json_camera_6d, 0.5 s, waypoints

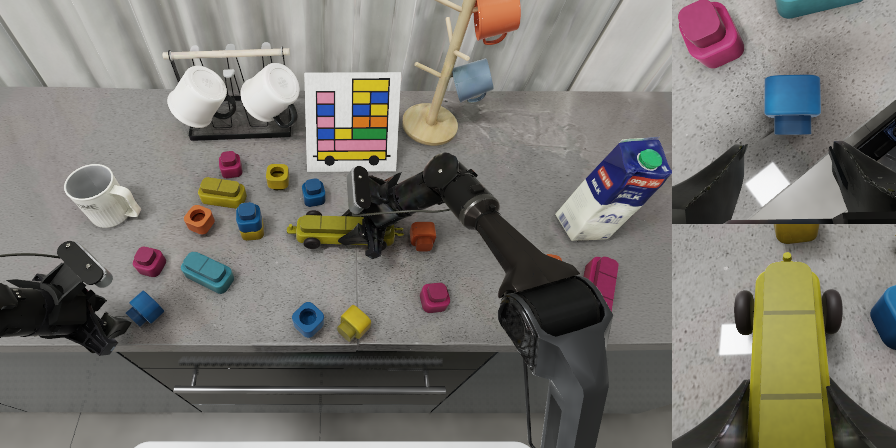R 19 7 784, -71 36 60, 3 -84 54, 42. L -346 140 648, 22 21 95, 80 53 -29, 48. Camera 697, 1 -55 -84
{"right": {"position": [0.019, 0.007, 0.784], "rotation": [-0.699, -0.402, -0.591, 0.031, -0.843, 0.536], "gripper": 0.042}, "left": {"position": [-0.346, 0.140, 0.648], "rotation": [0.567, -0.822, 0.049, 0.795, 0.531, -0.294], "gripper": 0.048}}

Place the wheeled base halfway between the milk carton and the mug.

{"right": {"position": [0.019, 0.015, 0.796], "rotation": [-0.705, -0.408, -0.580, 0.032, -0.836, 0.548], "gripper": 0.000}, "left": {"position": [-0.346, 0.140, 0.648], "rotation": [0.566, -0.823, 0.046, 0.793, 0.529, -0.301], "gripper": 0.047}}
